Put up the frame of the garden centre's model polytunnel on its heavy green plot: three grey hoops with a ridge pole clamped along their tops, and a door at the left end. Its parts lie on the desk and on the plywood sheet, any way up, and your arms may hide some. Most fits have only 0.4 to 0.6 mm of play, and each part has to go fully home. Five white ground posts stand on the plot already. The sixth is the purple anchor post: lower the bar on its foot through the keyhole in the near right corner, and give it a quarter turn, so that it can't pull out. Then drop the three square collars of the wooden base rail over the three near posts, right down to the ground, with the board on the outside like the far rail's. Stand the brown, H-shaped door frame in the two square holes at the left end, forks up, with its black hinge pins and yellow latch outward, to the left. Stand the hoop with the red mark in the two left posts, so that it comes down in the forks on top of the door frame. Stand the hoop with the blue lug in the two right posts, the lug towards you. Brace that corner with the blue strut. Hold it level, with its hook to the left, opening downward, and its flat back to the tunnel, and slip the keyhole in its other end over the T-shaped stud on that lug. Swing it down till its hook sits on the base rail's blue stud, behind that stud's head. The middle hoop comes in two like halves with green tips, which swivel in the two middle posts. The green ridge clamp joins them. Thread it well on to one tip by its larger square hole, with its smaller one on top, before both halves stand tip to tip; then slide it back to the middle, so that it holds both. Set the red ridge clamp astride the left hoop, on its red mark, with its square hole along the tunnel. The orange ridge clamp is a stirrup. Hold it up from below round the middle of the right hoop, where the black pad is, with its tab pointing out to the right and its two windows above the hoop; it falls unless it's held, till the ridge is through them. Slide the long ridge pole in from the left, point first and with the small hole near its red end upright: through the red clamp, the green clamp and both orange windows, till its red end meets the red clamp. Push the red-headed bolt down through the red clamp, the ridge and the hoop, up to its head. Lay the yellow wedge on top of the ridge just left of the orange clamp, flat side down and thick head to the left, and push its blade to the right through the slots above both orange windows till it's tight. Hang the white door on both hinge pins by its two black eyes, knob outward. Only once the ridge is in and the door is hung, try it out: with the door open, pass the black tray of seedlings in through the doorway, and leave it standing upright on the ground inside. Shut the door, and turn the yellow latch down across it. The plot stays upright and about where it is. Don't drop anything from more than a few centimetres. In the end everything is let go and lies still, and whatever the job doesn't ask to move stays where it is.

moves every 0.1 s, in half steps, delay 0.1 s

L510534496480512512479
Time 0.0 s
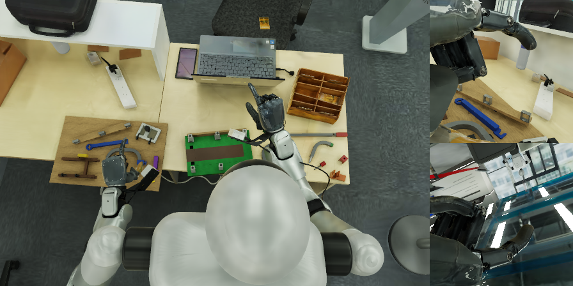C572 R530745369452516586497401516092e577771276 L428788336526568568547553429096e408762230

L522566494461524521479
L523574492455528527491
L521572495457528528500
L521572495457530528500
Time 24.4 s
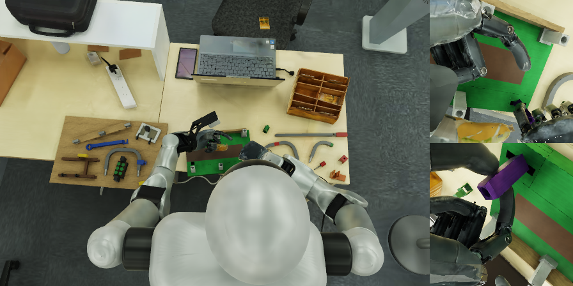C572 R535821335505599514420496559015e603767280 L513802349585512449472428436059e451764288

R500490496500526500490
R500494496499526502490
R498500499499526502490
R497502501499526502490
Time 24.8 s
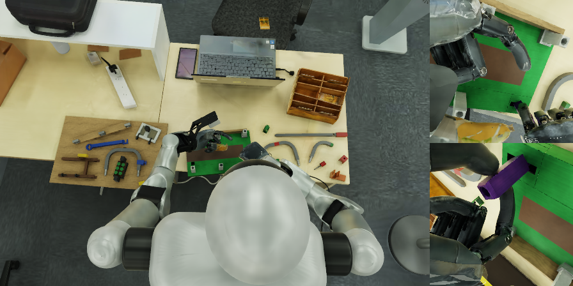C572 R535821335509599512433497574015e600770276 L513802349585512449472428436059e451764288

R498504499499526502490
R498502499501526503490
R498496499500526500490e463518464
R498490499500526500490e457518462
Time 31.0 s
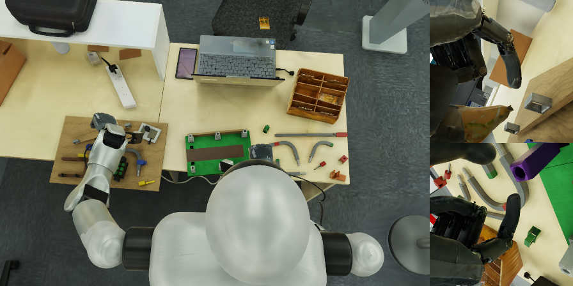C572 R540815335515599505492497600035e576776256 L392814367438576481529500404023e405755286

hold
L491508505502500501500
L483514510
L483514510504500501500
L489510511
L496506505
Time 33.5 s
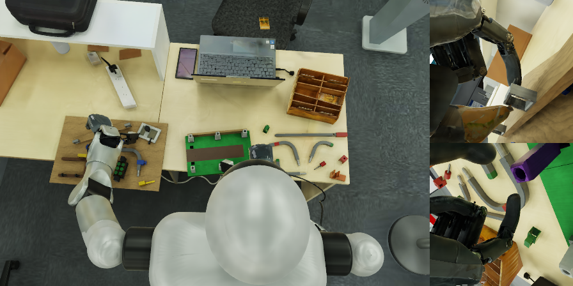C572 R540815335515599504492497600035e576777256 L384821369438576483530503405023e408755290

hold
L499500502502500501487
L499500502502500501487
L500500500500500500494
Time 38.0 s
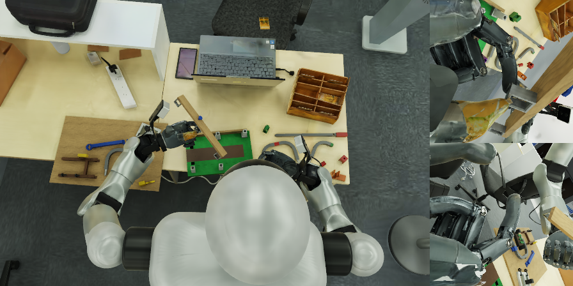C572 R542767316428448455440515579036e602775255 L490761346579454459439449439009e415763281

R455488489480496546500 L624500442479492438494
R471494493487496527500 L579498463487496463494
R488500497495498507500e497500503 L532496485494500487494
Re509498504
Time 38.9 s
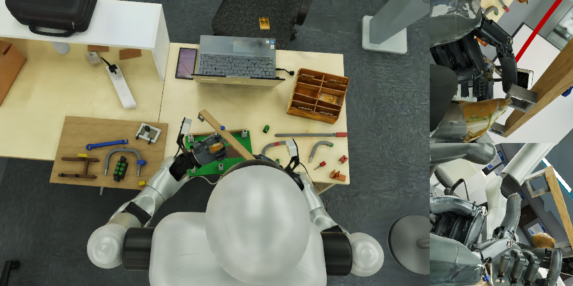C572 R535765315444427460436508576036e593777255 L508761337561428468427465441009e434770274

R468488515499498502500
R470488512
R468484509
R476482501
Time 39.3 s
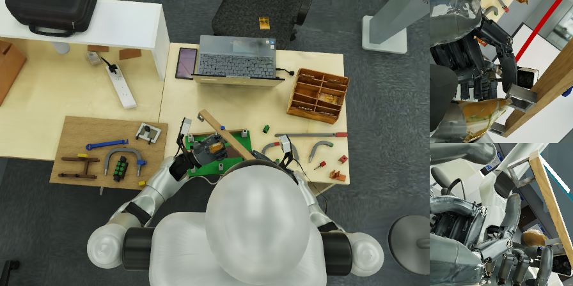C572 R529762318444427461435508576036e590777257 L508761337561428468427465441009e434770274

R483482493
R492490493
R495498496
hold
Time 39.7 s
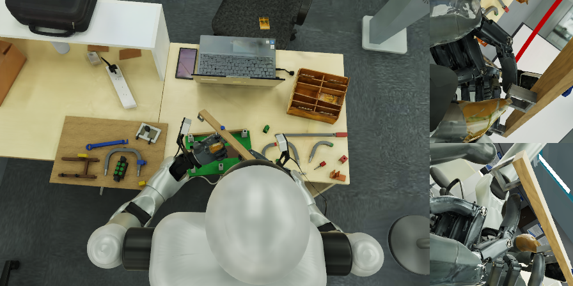C572 R527759317445427460435508576036e588777257 L508761337561428468427465441009e434770274

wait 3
R499502497499498502490
R499502497499498502490
R500500500500500500472
R502500501500500500477
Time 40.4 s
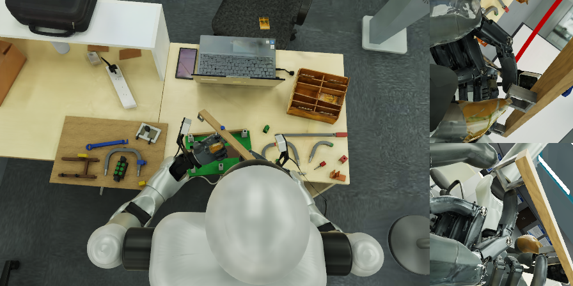C572 R526759317445427460435508575024e588777257 L508761337561428468427465441009e434771274

R502500501500500500481
R500500500500500500482
R500500500500500500482
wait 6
L500500500500500500520
L500500500500500500520
L500500500500500500513
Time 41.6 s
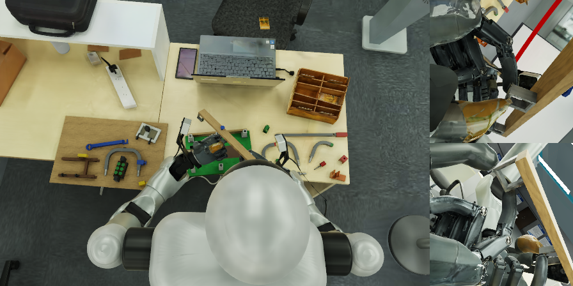C572 R526759317445427460435508575023e588777257 L508761337561428468428465441014e434771274

L500500500500500500505
hold
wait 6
L494508504
L486516507
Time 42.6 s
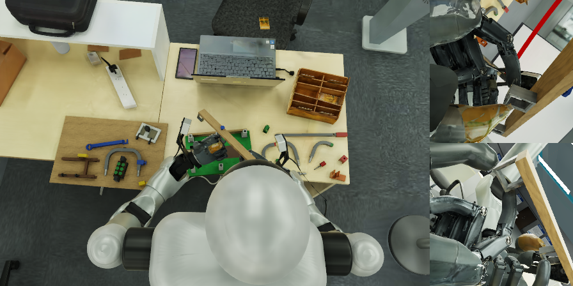C572 R526759317445427460435508575023e588777257 L508761337561428468427465441020e434770275

L478526513
L472532517
L480522513
L493506508
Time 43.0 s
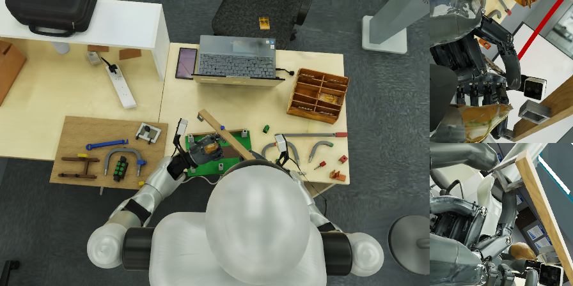C572 R526759317445427460435508575023e588777257 L504766339561427468427465441020e434770276

hold
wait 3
R538482502507500494490 L458468492507500505507
R574464503515500489490 L419436481513502511507
R589460509524500482490 L397428477519502518508
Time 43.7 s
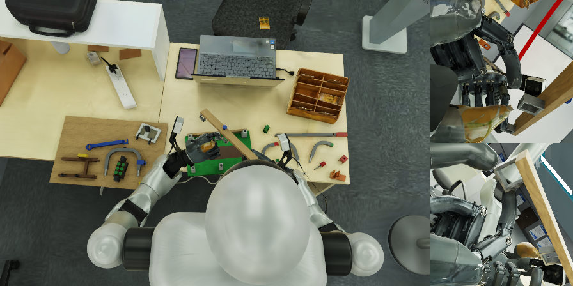C572 R531757317444429458434507575023e592776258 L499761338562429465427466440023e428769276

R581462513529500477490 L397432477522502521507
R564470517533500472490 L401434484531502530505
R550476520536500469490e571464548 L405436490538504539500
R536482523538500470490e561462552 L417442497544504541500
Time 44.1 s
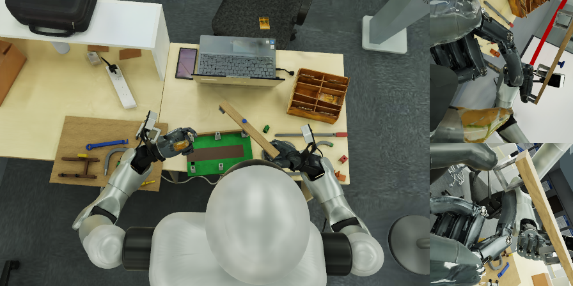C572 R545751320433449446435503576023e607772263 L480746335571448453432466435028e407763273

R532486523539498468490 L428448502546504542500e433442523
R523490524536498469490 L442458505546504542500
R519492527536500469490 L448460507545504539500
R513494527537500472490 L455466510545506539500
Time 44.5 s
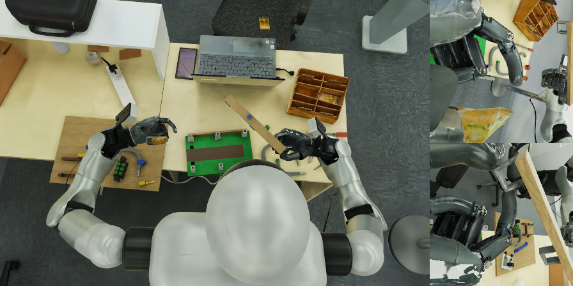C572 R551748324426481435434498575022e616766273 L466736335579487440439470427028e394752277

R510496528537500472490 L460470514547504540500
R504498527535500471490e519466540 L467474517547504538500
R500498528535500471490e521464539 L474476518545504537500
R498502527536500469490 L481482520545504537500e487456532
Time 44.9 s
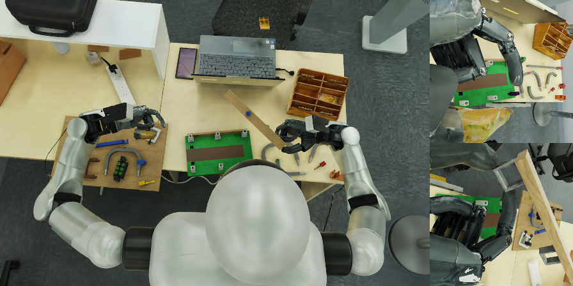C572 R552749330426515435433493574022e617761281 L459731337574529439443479421028e389743283

R492502525537498472490 L486486520545504537500e490458530
R484504524536498474490 L492488520545504539500
R479504526536498474490e510466534 L497492523545504537500
R474506526536498474490e515460534 L508498524546506536500
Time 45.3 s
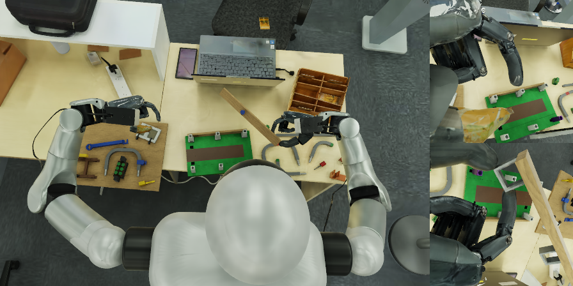C572 R550751335432546442431489572022e617756287 L456730342559566453446489417028e388736289

R476512527536498469490 L516502524544508535500e505474530
R466516525536498469490 L525510525544508535500e504470527
R459516527537498472490 L523514529545506537500
R449520525536496474490 L537524532545506537500
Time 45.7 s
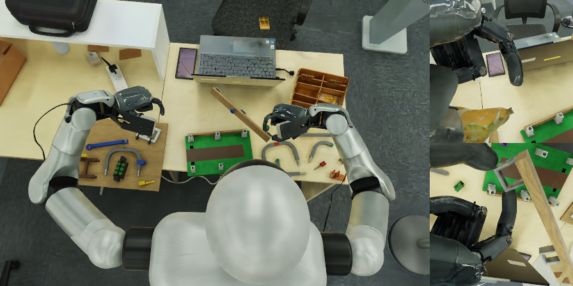C572 R545755341446573458428487568022e617751294 L459733347535591477444501417028e390732295

R442524527534496473490 L551532533544508537500
R426530524531498476490 L574548536538508530500e538498539
R416536523528498479490 L590562538533506526500e550506541
R411542518520498482490 L595568538524504520500
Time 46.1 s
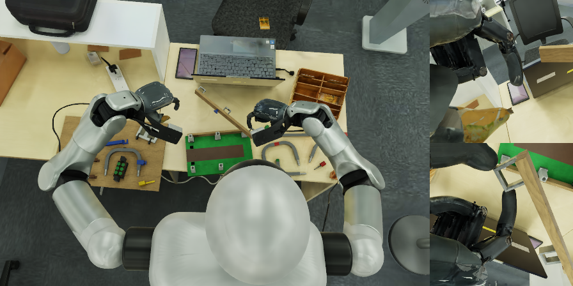C572 R532761347462590477425485564022e608749300 L470742355510599504440509421028e397732302

R411542518517498485490 L601568533518504514500
R445524508509498493490 L564540517509504506500
R481506499 L528510500
L504498501
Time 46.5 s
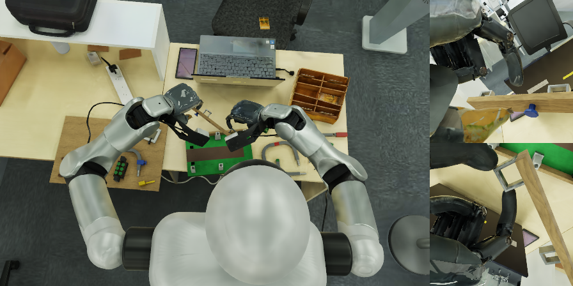C572 R519767349470594485422485561022e598749303 L484753360501599515437512423028e407736308

hold
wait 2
L506514507499500497500
L508524512
L507530509497500497500
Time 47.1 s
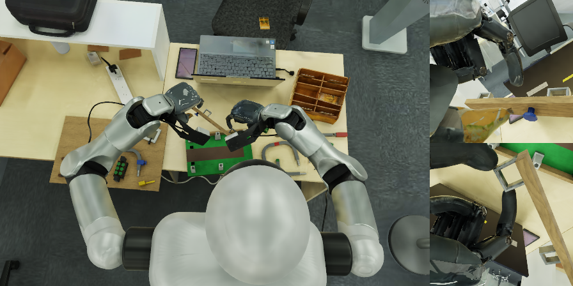C572 R519767349470594486423485562022e598749303 L485754362503599515438513423028e408736308

L506524507
L505520504497500497500
L504512501
L502512501
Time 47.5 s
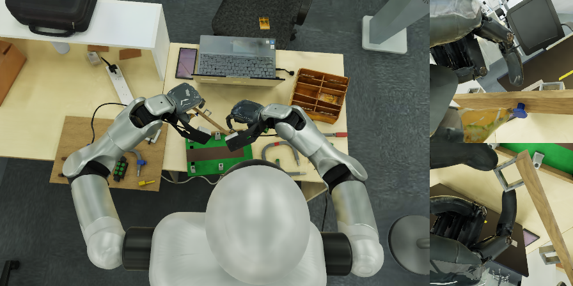C572 R519767349470594486423485562022e598749303 L486758363505599514438514423028e408737308

L502512501
L500514500
L500514500
L501516498
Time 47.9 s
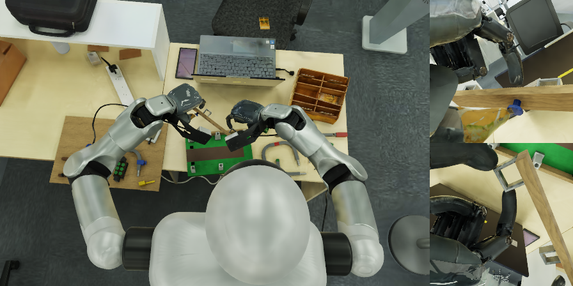C572 R519767349470594486423485562022e598749303 L486760364505599514438514423028e409738307

L501510498
L501506498
hold
hold
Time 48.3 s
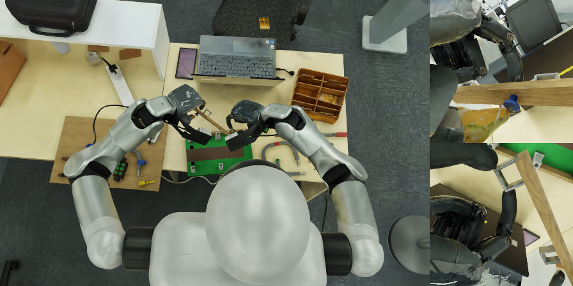C572 R519767349470594486423485562022e598749303 L486761364505599514438514423028e409738307

hold
L501502498500500500490
L500502500500500500490
hold
hold
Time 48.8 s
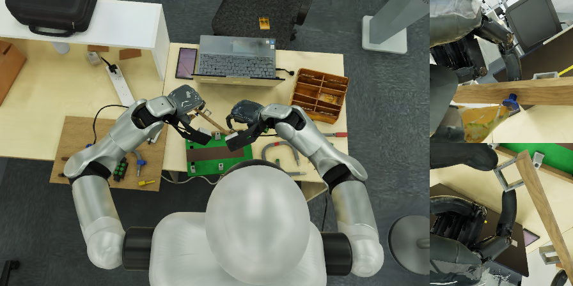C572 R519767349470594486423485562022e598749303 L486762364505599514438514423023e409739307

hold
hold
L500500500500500500479
L500500500500500500479
L500500500500500500485
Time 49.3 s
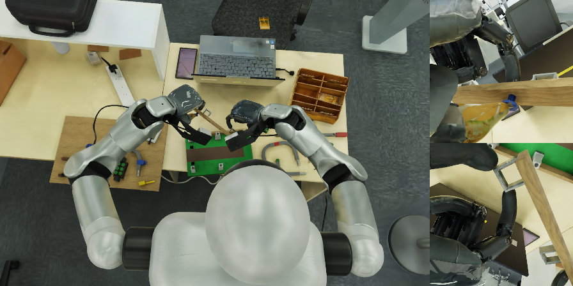C572 R519767349470594486423485561022e598749303 L486762364505599514438514423018e409739307

L500500500500500500485
L500500500500500500485
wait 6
R500500500500500500522
R500500500500500500522
R500500500500500500517
hold
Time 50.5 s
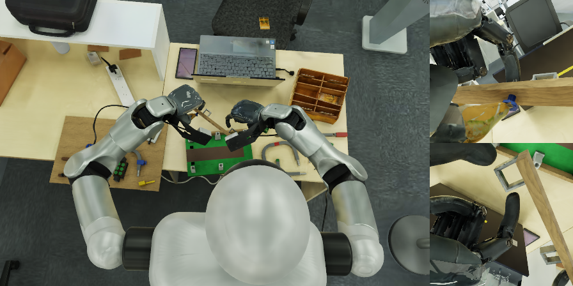C572 R519767349470594486423485562033e598749303 L486762364505599514438514423018e409739307

hold
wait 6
R503490503
R505480504
R511466504
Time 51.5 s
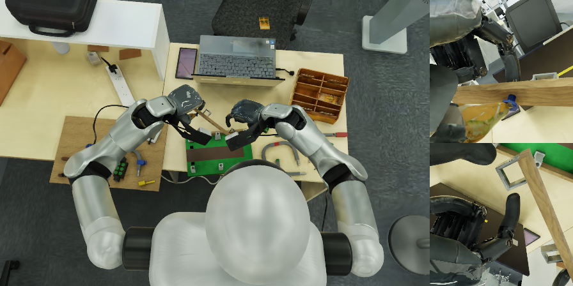C572 R519766350470594486423485562034e598748304 L486762364505599514438514423018e409739307

R513458505
R509470506
R502488501
hold
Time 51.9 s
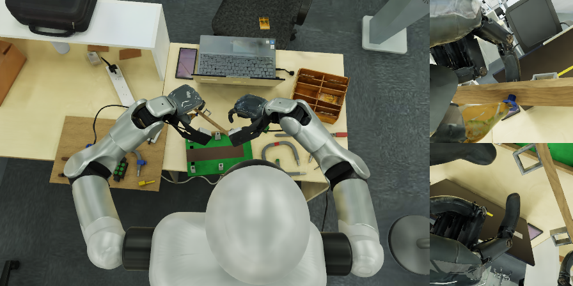C572 R521760351470594486423485562034e599746305 L486762364505599514438514423018e409739307

hold
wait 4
R533500492483506506523 L470524467494478498490
R567500483466514510523 L442548434491458496490
R574510486461518512513 L451584412484452496490
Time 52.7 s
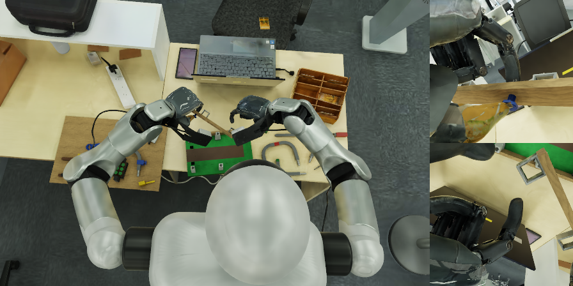C572 R525760349467592479425488565049e601747304 L483763360506599514447515417018e408743303

R560516485461516512500 L479598408484452496490
R542526487459516512500 L518602410485458494490
R530532488459516512500e521514480 L544602416486462492490e604618369
R507544488458516513500e511514483 L565598423487466490490e633608361
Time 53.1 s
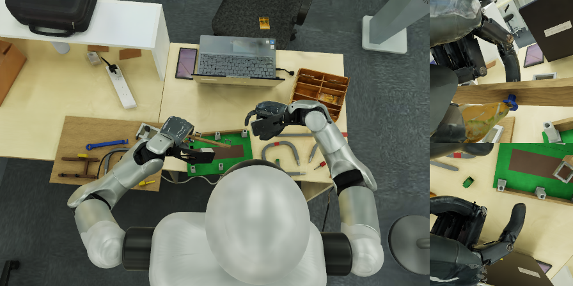C572 R536763346455579458433502574055e606752298 L479780346503600509478510403018e409759283

R495554491459518512500 L583600417484472487490
R470562490459516512500 L586592429487474490490
R456566491460516514500 L583590436490474494490e616522402
R441570492461514512500 L569580450491482494490
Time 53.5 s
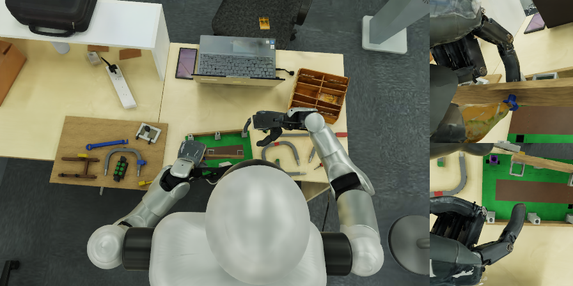C572 R533773344443560444441518579055e604756295 L492799333506600505500505400018e432773261

R434574493461514512500e446514500 L552572460491488494490
R455542495477508508500 L523540485496494499490e534498475
R486516497493502502500 L509512493e522498483
L503498497
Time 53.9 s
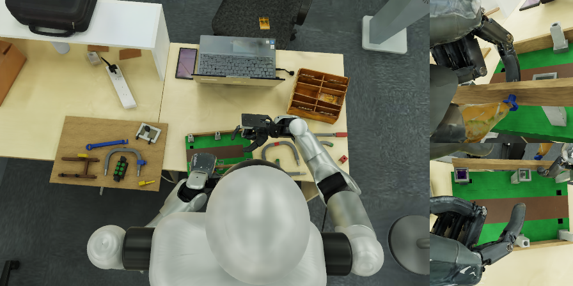C572 R524784343435544437446531578055e596759295 L500811327508600501507501400018e443774252

hold
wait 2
L499502497
L498502495502498501490
L498502495e513498484
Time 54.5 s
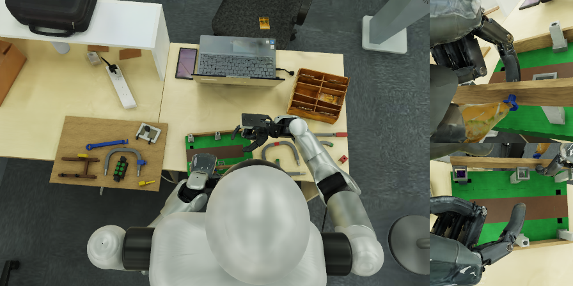C572 R524784343435544438446531578055e596759295 L501811327508600501507501400018e444773251

Le511498487
L503500497
hold
hold
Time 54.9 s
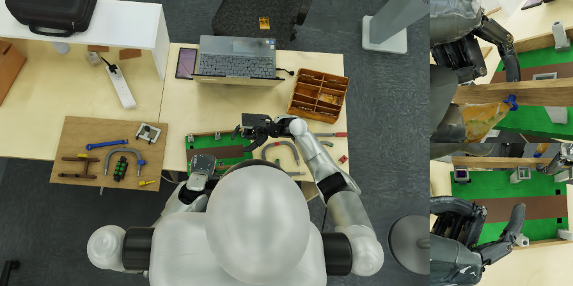C572 R524784343435543438446531578055e596759295 L500811327508600502508501400018e445773249

hold
L503502499
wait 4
L500500500
L498498499
hold
Le509498495
Le509498495
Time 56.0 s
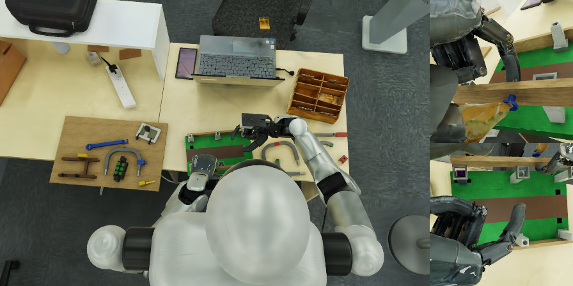C572 R524784343435543438446531578055e596759295 L500811326508600502508501400018e445773249

hold
hold
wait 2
L500504500
L500506500
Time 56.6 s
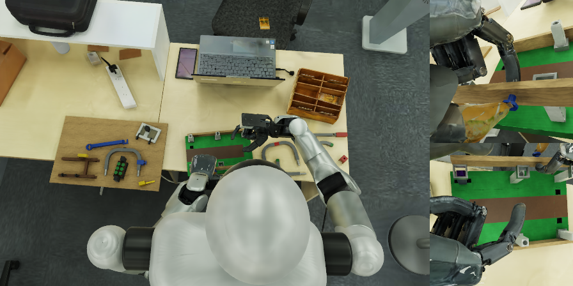C572 R524784343435543438446531578055e596759295 L501811326508600502508501400018e446773249

L500508500
L500508500
L500508500
L500508500
